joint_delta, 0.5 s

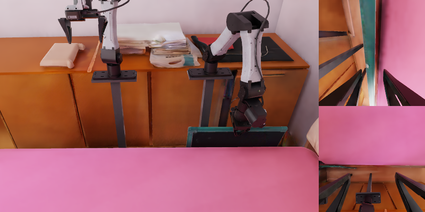R joints -13 77 98 -84 -6 -11, 274 -273 504, 46 1 -89, -1 -100 -1, 98. L joints 14 129 60 -32 -3 -73, 271 303 77, -21 1 -98, 98 -6 -21, 47. Camera 1131 -75 855, -80 4 -59, 5 100 0

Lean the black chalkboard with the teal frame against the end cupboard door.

L501536499530501499473
